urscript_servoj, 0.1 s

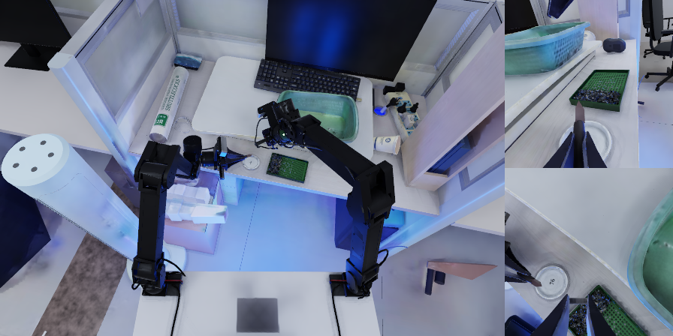R joints 29 111 96 -35 0 -2, 457 -46 99, 52 30 -80, 51 -86 1, 16. L joints -9 134 66 53 72 22, 432 55 -6, 12 -99 -9, -99 -12 -8, 11. Camera -134 29 873, 51 -2 -86, 0 -100 2
servoj([0.5139, 1.9308, 1.6668, -0.6106, 0.0074, -0.0309]) # right
rq_move(208) # right
servoj([-0.1543, 2.3372, 1.1577, 0.9259, 1.2507, 0.3880]) # left
rq_move(224) # left

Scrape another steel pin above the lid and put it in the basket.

servoj([0.4485, 1.9104, 1.6889, -0.6121, 0.0563, 0.0382]) # right
rq_move(255) # right
servoj([-0.1526, 2.3367, 1.1505, 0.9236, 1.2305, 0.3881]) # left
rq_move(255) # left
